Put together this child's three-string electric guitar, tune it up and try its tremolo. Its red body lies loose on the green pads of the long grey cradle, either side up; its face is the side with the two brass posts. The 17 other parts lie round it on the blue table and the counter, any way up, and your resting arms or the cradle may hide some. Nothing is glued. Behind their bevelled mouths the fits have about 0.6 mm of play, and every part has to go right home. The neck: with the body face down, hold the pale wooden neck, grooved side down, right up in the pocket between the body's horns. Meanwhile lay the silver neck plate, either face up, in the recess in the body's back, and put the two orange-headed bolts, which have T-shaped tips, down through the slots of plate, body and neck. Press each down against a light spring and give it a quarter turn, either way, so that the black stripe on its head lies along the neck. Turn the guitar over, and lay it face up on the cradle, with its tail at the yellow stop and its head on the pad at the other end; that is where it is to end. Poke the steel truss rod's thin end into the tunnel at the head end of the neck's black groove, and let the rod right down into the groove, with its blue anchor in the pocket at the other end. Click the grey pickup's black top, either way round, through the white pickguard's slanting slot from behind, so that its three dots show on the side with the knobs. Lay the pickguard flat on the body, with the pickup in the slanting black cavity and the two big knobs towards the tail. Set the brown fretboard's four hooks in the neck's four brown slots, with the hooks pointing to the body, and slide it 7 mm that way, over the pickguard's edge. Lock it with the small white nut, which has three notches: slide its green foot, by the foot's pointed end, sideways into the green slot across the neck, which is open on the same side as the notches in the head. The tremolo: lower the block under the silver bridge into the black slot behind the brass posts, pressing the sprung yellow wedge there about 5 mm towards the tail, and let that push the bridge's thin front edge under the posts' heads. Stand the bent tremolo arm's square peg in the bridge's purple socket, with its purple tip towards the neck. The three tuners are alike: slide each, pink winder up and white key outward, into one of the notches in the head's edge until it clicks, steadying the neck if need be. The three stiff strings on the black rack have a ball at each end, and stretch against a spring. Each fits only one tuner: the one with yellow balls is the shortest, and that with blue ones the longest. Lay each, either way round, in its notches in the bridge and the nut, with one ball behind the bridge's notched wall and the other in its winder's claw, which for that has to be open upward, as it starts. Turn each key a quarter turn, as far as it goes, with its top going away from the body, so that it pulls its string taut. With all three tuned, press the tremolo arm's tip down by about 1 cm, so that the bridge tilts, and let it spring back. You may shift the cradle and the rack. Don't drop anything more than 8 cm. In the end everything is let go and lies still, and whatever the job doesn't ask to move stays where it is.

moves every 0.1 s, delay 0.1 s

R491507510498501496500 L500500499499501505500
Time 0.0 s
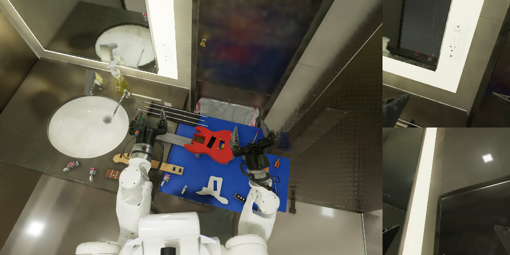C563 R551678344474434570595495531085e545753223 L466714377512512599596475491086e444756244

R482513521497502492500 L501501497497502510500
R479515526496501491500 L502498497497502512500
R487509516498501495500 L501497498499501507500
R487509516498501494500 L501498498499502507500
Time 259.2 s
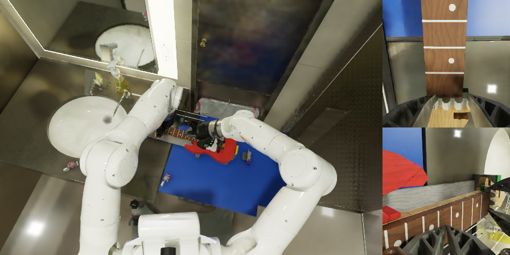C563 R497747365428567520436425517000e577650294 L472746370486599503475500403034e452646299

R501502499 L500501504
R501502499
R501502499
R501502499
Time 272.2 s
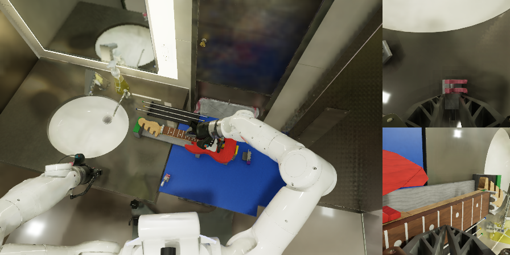C563 R497747365428567520436425517000e577650294 L396764327497594534600500509014e390635248

R501502499 L500500499500500500487
R501502499
R501502499
R501502499
R501502499
R501502499
R501502499
R501502499
R501502499
R501502499
R501502499
R501502499
R501502499
R501502499
R501502499 L505485502
R501502499 L509470505500501500490
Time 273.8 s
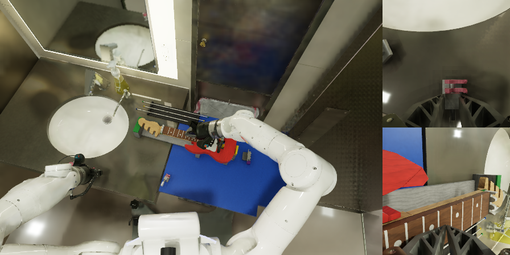C563 R497747365428567519436425517000e577650294 L396764326497594534600500510014e390634248

R501502499 L521476513500504500490
R501502499 L530489516500505500490
R501502499 L533495516500505500490
R501502499 L520496510500504500490
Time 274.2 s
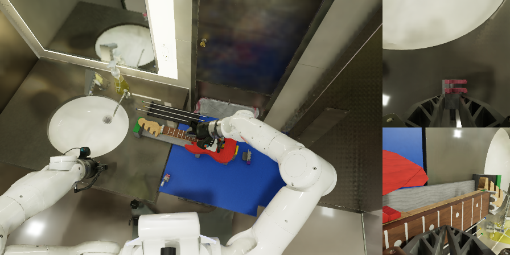C563 R497747365428567519436425517000e577650294 L405756331498594534600500505014e394631248

R501502499 L520497511500504500490
R501502499 L527496515500504500490
R501502499 L533495517500505500490
R501502499 L520497512500504500490
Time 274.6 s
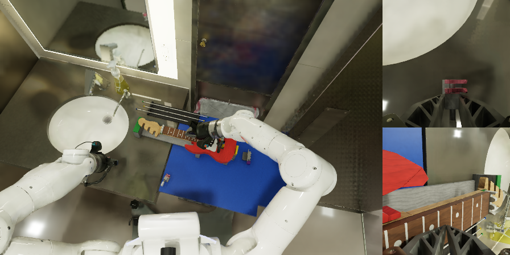C563 R497747365428567519436425517000e577650294 L415754336500594534600500499014e396631254

R501502499 L520497512500504500490
R501502499 L527496514500504500490
R501502499 L533495517500505500490
R501502499 L521497511500503500490
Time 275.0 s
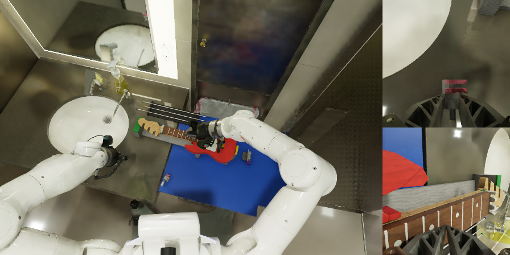C563 R497747365428567519436425517000e577650294 L426753342502594534600500493014e399630261

R501502499 L521497512500503500490
R501502499 L527497515500504500490
R501502499 L533495518500506500490
R501502499 L521497511500504500490
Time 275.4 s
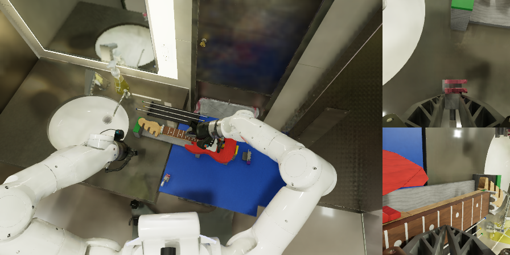C563 R497747365428567519436425517000e577650294 L436751347504594534599500487014e404629268

R501502499 L522497511501503500490
R501502499 L528497514500504500490
R501502499 L531495517500505499490e508507518
R501502499 L521496512500503499490e500508512
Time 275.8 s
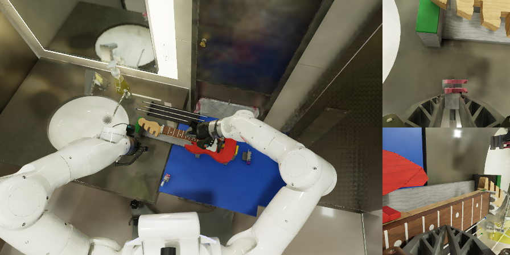C563 R497747365428567519436425517000e577650294 L446750352506594534598501481014e410629274

R501502499 L518497510500502500490
R501502499 L518498509500502500490
R501502499 L516498509501502500490
R501502499 L512498507500502500490
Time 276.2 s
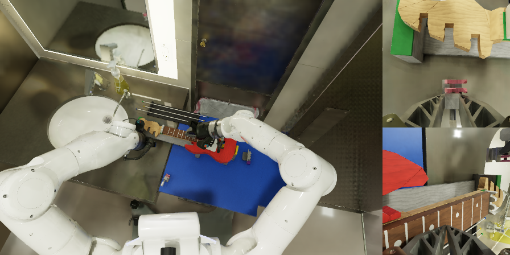C563 R497747365428567519436425517000e577650294 L453749356507594534597501477014e412631278

R501502499 L511498506e497506507
R501502499 L509498505500501499490e495507506
R501502499 L508499503
R501502499 L507499504500501499490
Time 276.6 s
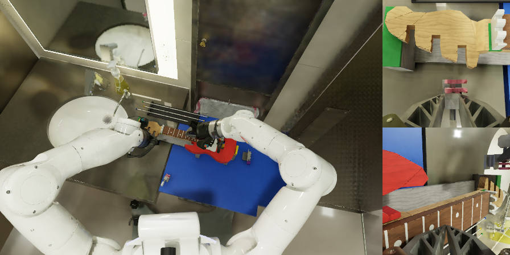C563 R497747365428567519436425517000e577650294 L457748358508594534597501475014e413633281

R501502499 L508499504
R501502499 L508499504500501500490
R501502499 L505499502
R501502499 Le494505502
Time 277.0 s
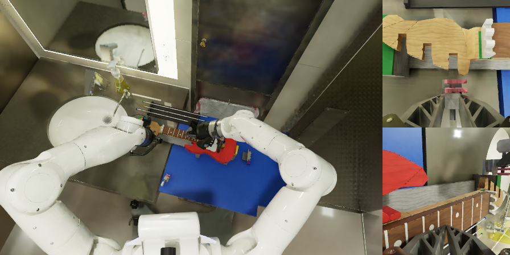C563 R497747365428567519436425517000e577650294 L460748360509594534597500474014e414633282

R501502499 Le493505502
R501502499
R501502499
R501502499
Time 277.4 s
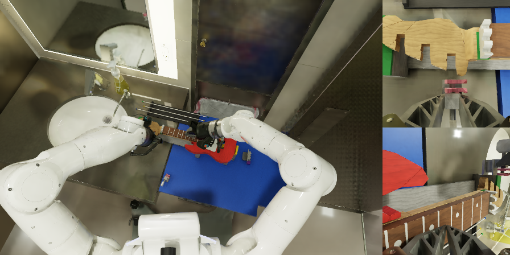C563 R497747365428567519436425517000e577650294 L460748360509594534597500474014e413634282

R501502499
R501502499
R501502499
R501502499
R501502499
R501502499
R501502499
R501502499
R501502499 L500504501
R501502499 L500508502501500501490
R501502499 L500506501
R501502499 L500502499
R501502499 L501501502
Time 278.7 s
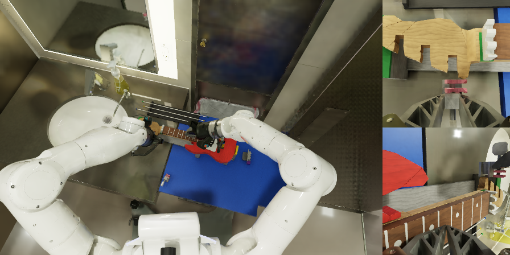C563 R497747365428567519436425517000e577650294 L460749360508593535597501474014e413635284

R501502499 L502501505
R501502499 L502500508e497507506
R501502499 L503499509e495508506
R501502498 L505498510
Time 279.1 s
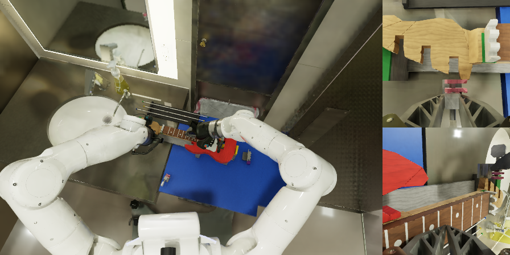C563 R498747365428567520436425517000e577650294 L460750362507594534596502474014e413636285

R500502498 L505498511
R500502497 L505498511
R500502497 L506497511
R500502497 L505498506
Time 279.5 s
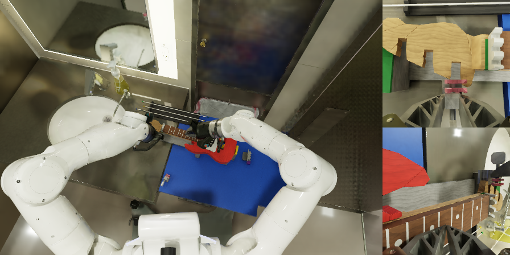C563 R498747366428567520436425517000e577650294 L460750365507594534597502474014e413638287

R500502497 L506497508e496506504
R500502497 L506497509e496507505
R500502496 L506497508
R499502496 L506497505
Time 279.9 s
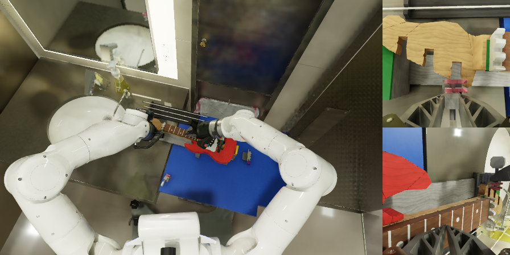C563 R498747366428567520436425517000e577650294 L461751367507594533597502474014e413640289

R499502496 L505497503
R499502496 L505497503
R499502497 L505497503
R500502497 L505497503
R500502496 L505497502
R499502496 L504497502
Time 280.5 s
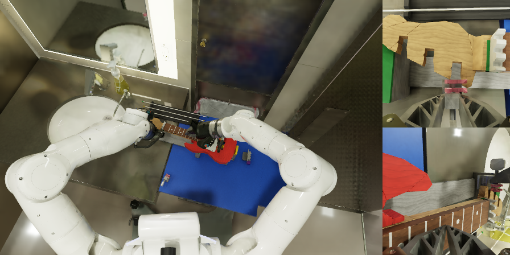C563 R498747366428567520436425517000e577650294 L461751368507594534597502474014e413640289

R499502496 L504497501
R499502496 L504498501
R499502496 L504498501
R499502496 L504498501
R499502496 L504498501
R499502496 L504498500
R499502496 L504498500
R499502496 L504498500
R499502496 L504498500
R499502496 L504498500
R497497499500498499500 L502498496
R494492502501498498500 L501498492500501498490
R484492512503495495500 L500498489
R475493523505492493500 L498501486499502499490
